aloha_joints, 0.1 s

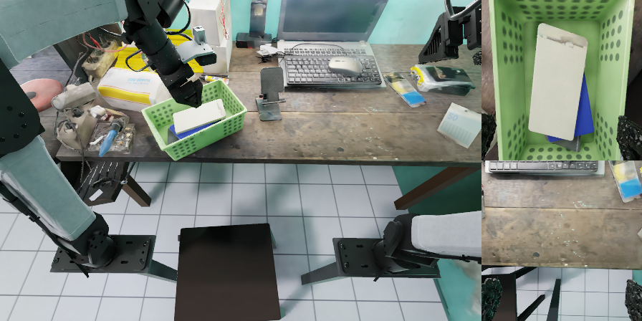R joints -13 77 98 -84 -7 -12, 276 -351 297, 46 2 -89, 0 -100 -2, 94. L joints -22 104 93 -65 10 35, 352 140 145, 14 -24 -96, -85 -52 1, 94. Camera -84 4 548, 51 1 -86, 1 -100 0
[-0.383, 1.815, 1.617, -1.139, 0.175, 0.613, 1.00, -0.226, 1.350, 1.719, -1.472, -0.115, -0.202, 1.00]

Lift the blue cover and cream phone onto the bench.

[-0.387, 1.814, 1.564, -1.081, 0.173, 0.609, 1.00, -0.226, 1.350, 1.719, -1.472, -0.115, -0.202, 1.00]
